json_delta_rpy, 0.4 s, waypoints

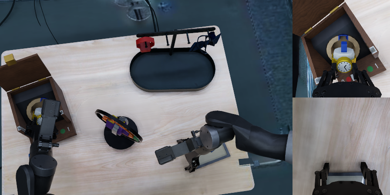R 249 -140 16, -6 26 -96, 97 22 0, 68. L 395 279 125, 68 17 -71, -20 -89 -41, 34. Camera 120 -1 1121, 30 -4 -95, -13 -99 0

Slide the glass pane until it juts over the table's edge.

{"right": {"position": {"x": 12.2, "y": -32.1, "z": -0.2}, "rotation": {"roll": 0.2, "pitch": -0.6, "yaw": -3.3}, "grip": 0.95}, "left": {"position": {"x": 17.4, "y": 5.3, "z": -18.5}, "rotation": {"roll": -0.1, "pitch": -0.5, "yaw": 0.6}, "grip": 0.00}}
